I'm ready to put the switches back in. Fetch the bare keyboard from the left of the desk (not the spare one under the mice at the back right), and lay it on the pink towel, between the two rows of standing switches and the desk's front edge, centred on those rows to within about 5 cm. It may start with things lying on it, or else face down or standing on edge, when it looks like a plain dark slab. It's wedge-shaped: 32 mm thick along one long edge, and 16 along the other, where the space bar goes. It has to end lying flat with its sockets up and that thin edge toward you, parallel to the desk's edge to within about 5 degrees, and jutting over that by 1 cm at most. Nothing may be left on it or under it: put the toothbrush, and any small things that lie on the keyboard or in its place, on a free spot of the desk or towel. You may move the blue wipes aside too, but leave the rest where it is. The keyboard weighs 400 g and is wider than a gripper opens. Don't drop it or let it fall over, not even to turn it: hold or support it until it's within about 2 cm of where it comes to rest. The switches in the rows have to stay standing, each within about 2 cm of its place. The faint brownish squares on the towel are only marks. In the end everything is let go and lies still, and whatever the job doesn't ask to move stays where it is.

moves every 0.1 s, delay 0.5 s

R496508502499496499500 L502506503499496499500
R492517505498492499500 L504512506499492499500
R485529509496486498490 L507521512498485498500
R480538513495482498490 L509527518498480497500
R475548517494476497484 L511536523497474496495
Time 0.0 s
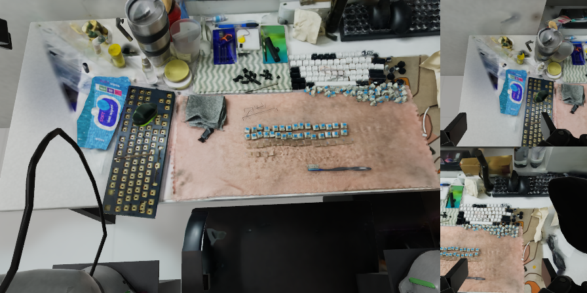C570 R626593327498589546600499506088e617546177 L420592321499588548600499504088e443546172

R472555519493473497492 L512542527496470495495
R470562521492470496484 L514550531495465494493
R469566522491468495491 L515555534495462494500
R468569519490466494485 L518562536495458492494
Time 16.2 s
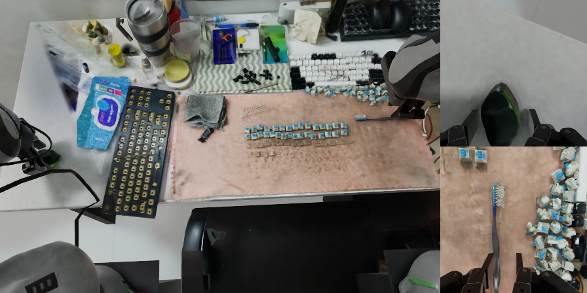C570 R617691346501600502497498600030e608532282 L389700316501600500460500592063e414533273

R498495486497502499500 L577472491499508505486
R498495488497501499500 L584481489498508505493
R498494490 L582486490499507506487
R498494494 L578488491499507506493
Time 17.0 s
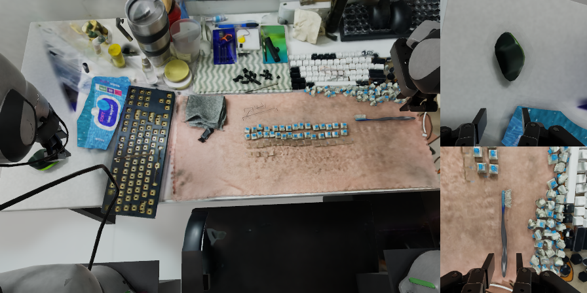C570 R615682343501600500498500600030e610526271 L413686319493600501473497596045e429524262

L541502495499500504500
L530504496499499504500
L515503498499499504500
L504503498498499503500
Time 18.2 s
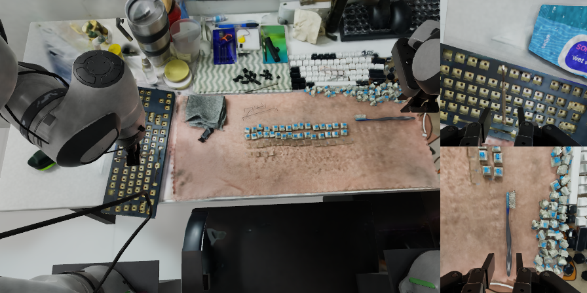C570 R615681342500600500499500600030e611525270 L450687317489599503481495598036e440524261

L498499500
R500500502
R500500502
hold
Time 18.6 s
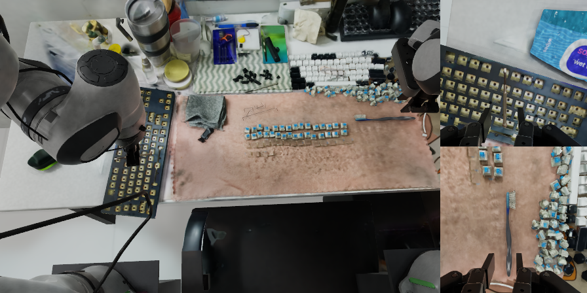C570 R615681342500600499499501600030e611525270 L450687316487599502480496598036e440524261

hold
hold
hold
L500502499500501500487
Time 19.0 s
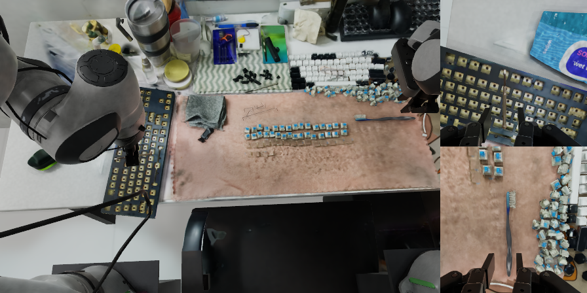C570 R615681342500600499498501600030e611525270 L449687316487599502480495598036e440524261

L501505499500501500487
L501507498500500500490
L500510498
L500513498499500499500
L501514499
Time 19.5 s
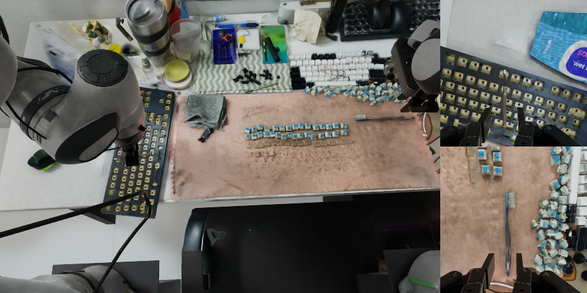C570 R615681342500600499498501600030e611525270 L449687316487599502480495598034e440524262

L502515500
L503516502
L504516502
L505516503
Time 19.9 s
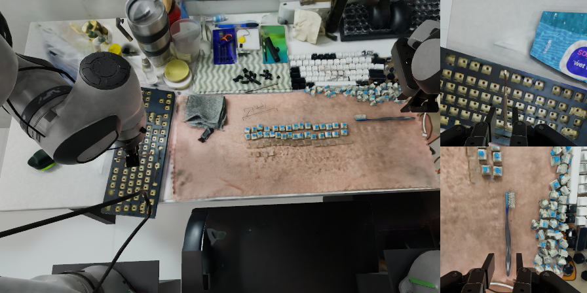C570 R615681342500600499498501600030e611525270 L449688315485599502481495598023e440524263

L506517503
L506517503
L506515503
L506515502e514510518
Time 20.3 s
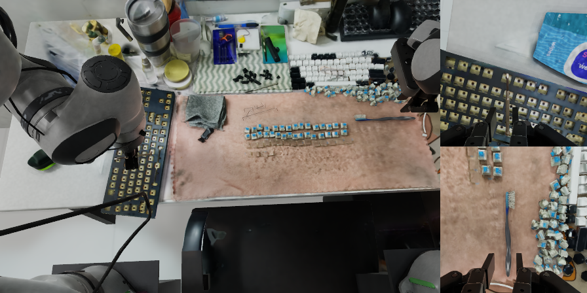C570 R615681342500600499498501600030e611525270 L448690315485599501481496598023e440525265

L506514502e515510517
L506514502
L506514502
L505514503
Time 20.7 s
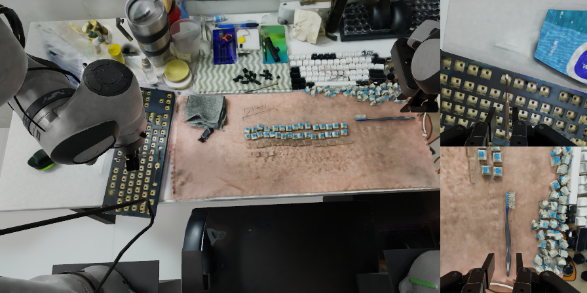C570 R615681342500600499498501600030e611525270 L448693315485599501481496598023e441527268

L504514503
L504514503
L504514503e519511515
L504514503e520512515
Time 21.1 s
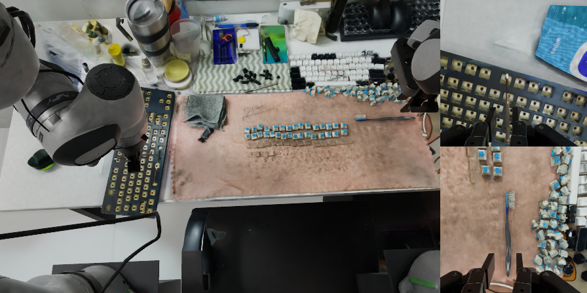C570 R615681342500600499498501600030e611525270 L448695315485599501482496598023e443528271

L500500500500500500500
hold
hold
L498500498
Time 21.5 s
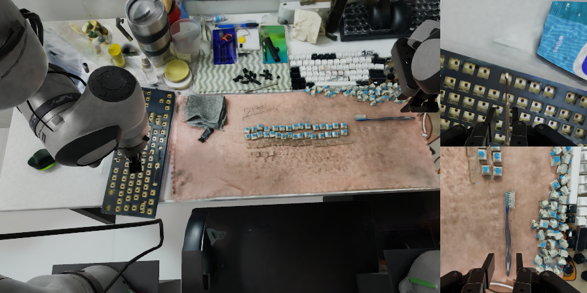C570 R615681342500600499498501600030e611525270 L448697315485599501482496598023e445530273

L497501498
L499501497e492500501
L501501497e491500502
hold
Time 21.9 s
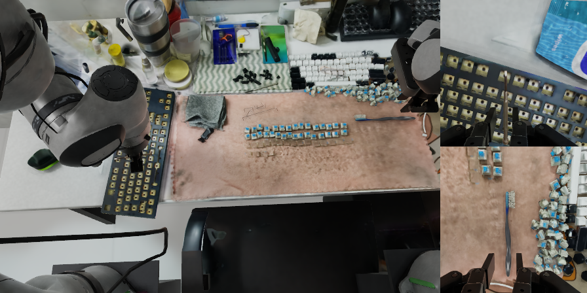C570 R615681342500600499498501600030e611525270 L449697316485599501481496598023e446530273

hold
hold
hold
hold
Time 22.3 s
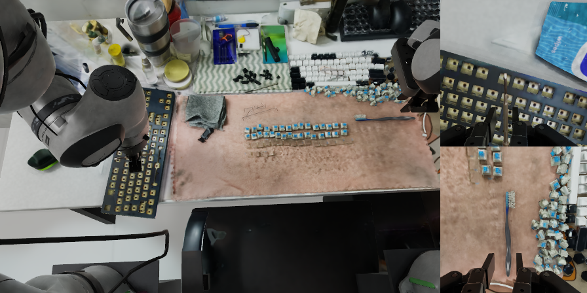C570 R615681342500600499498501600030e611525270 L448697315485599501482497598023e446530273

hold
hold
hold
hold
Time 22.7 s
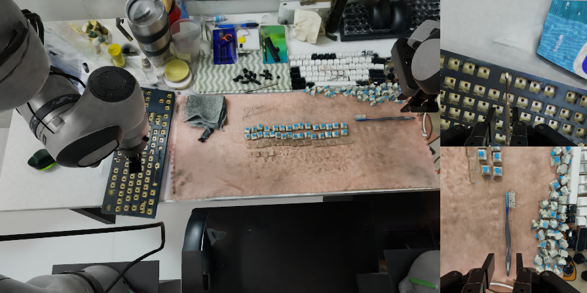C570 R615681342500600499498501600030e611525270 L448697315486599501482497598023e445530273

hold
hold
hold
L500500501500500500477
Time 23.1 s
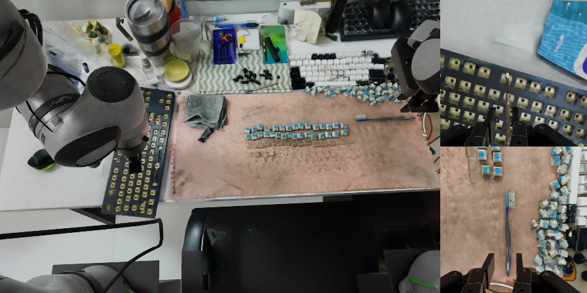C570 R615681342500600499498501600030e611525270 L448697315486599501481496598023e444530273

L500500501500500500477
L499500501500500500480
L499500501500499500490
hold
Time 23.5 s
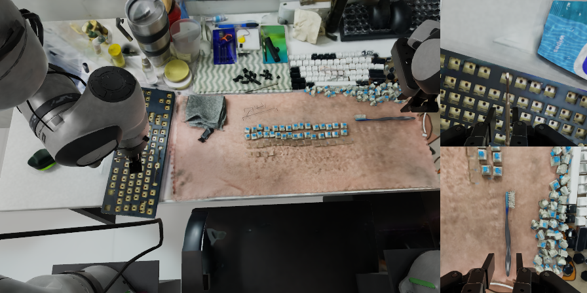C570 R615681342500600499498501600030e611525270 L448697315486599501481496598023e444530273

hold
hold
hold
hold
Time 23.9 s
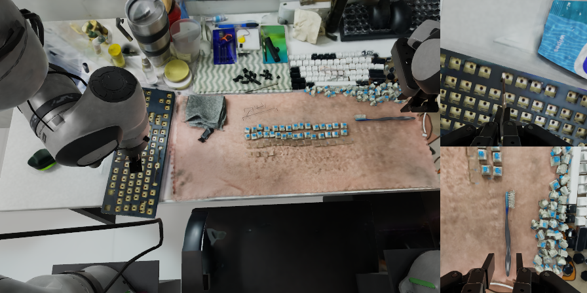C570 R615681342500600499498501600030e611525270 L448697315485599501482497598005e444529273

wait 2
L500492500
L500484500
L500473500
L499464500
L498462498
L498464494501503500496
L498473492501503500496
L498483491
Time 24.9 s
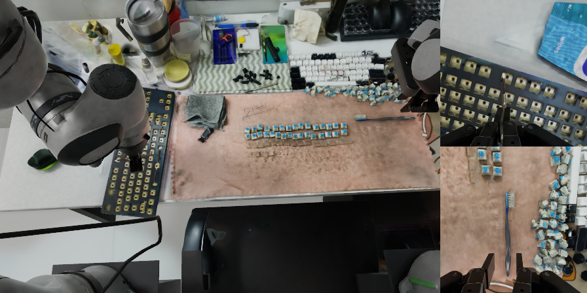C570 R615681342500600499498501600030e611525270 L449695316485599500479497598005e443528269

L498490492
L498494493
L499496494
L499496495
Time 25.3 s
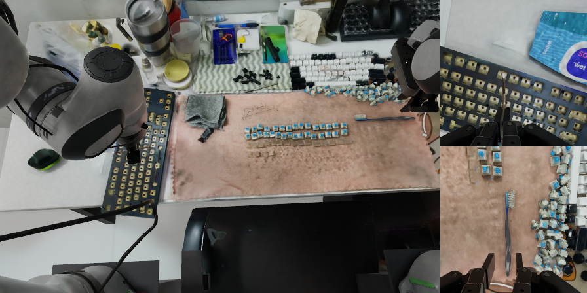C570 R615681342500600499498501600030e611525270 L449687317485599500479497598005e441524263

L499496496
L499496497
L500497498
hold
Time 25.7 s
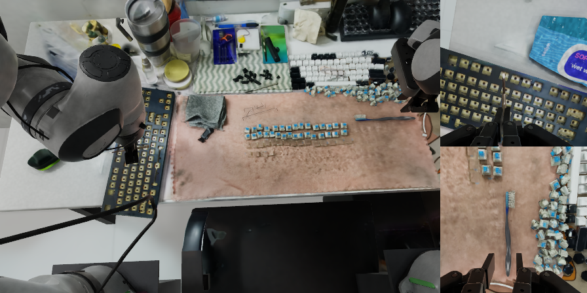C570 R615681342500600499498501600030e611525270 L449686316485599501480496598005e441523259

hold
hold
hold
hold
